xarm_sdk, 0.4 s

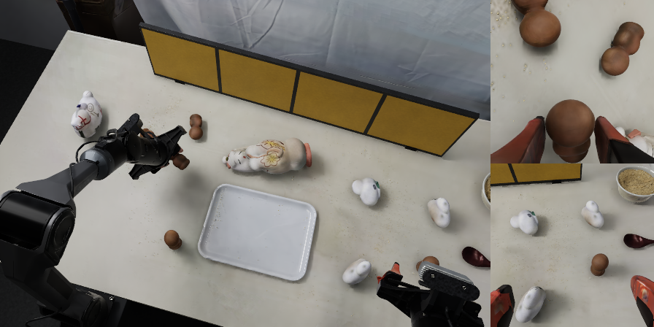R 203 -320 228, 74 -10 -66, -12 -99 2, 99. L 387 247 77, 44 -17 -88, 69 -57 45, 37. Camera -8 -48 985, 42 11 -90, 26 -97 0
right.set_servo_cartesian([203.2, -319.8, 228.3, 177.9, -48.6, -5.2])
right.set_gripper_position(844)
left.set_servo_cartesian([387.0, 246.8, 76.6, 153.2, -7.7, 54.3])
left.set_gripper_position(315)

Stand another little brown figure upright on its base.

right.set_servo_cartesian([203.2, -319.9, 228.3, 177.9, -48.6, -5.2])
right.set_gripper_position(848)
left.set_servo_cartesian([369.6, 214.8, 88.4, 147.8, -35.2, 44.0])
left.set_gripper_position(271)
